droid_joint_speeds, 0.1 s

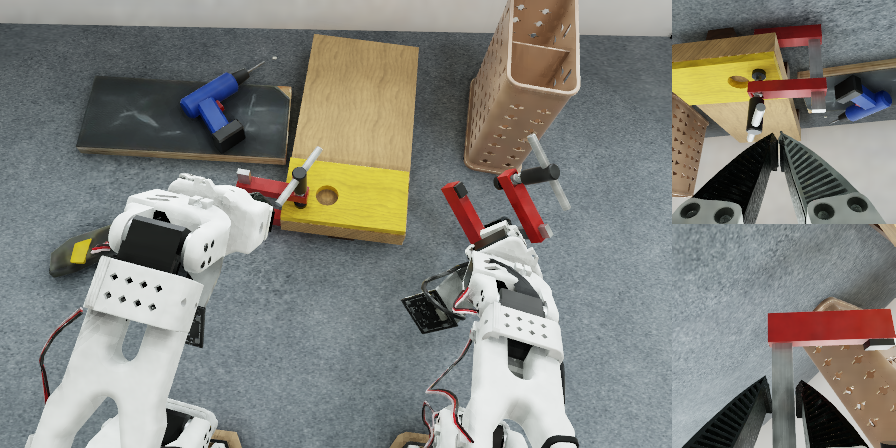R joints 11 -31 61 14 49, 225 -170 84, 68 -22 -70, 67 58 46, 12. L joints 8 -34 22 66 92, 208 77 155, 58 -14 -80, 22 97 -1, 0. Camera 3 5 560, 42 -3 -91, 3 -100 5

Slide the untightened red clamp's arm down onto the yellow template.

[-0.11, 0.11, 0.01, -0.14, 1.21, 1.00, 0.00, 0.00, 0.00, 0.00, 0.00, 1.00]
